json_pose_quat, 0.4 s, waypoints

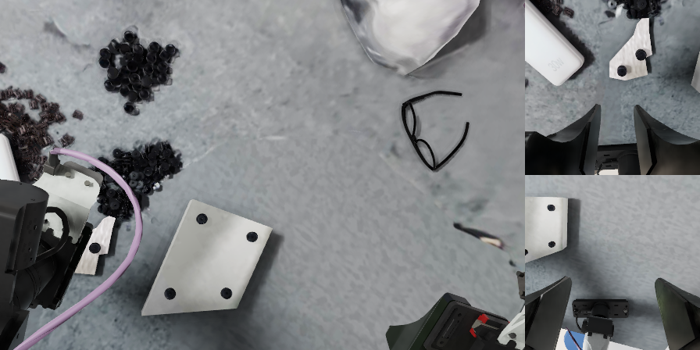R 271 -224 316, 48 0 -88, 0 -100 0, 87. L 229 197 137, 37 -5 -93, -9 -100 1, 35. Camera 285 110 749, 21 -22 -95, 29 -92 28
{"right": {"position": [0.271, -0.224, 0.316], "rotation": [0.001, 0.968, -0.001, 0.250], "gripper": 0.087}, "left": {"position": [0.229, 0.197, 0.137], "rotation": [0.015, 0.981, -0.045, 0.188], "gripper": 0.035}}

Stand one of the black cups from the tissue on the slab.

{"left": {"position": [0.224, 0.183, 0.079], "rotation": [0.020, 0.976, -0.085, 0.201], "gripper": 0.034}}
